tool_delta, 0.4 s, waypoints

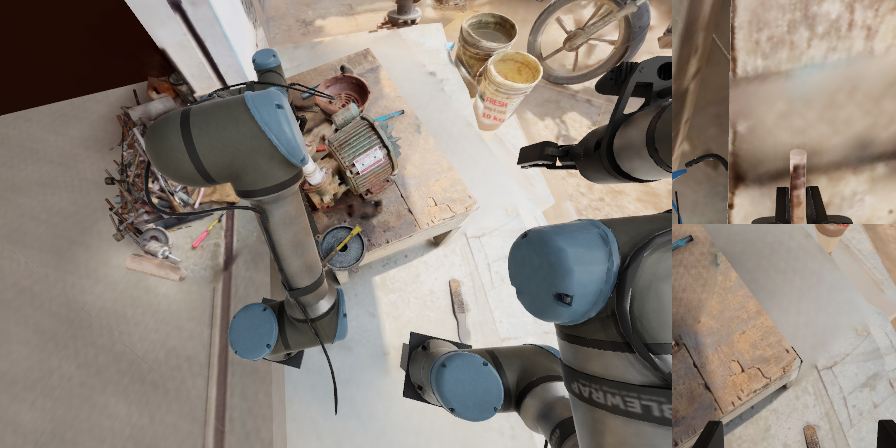R 328 429 260, 10 89 44, 98 0 -21, 88. L -231 818 660, 4 100 -8, 89 0 46, 13. Camera 833, -9 93 37, 100 10 0

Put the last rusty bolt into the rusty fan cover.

L511548431498502500488
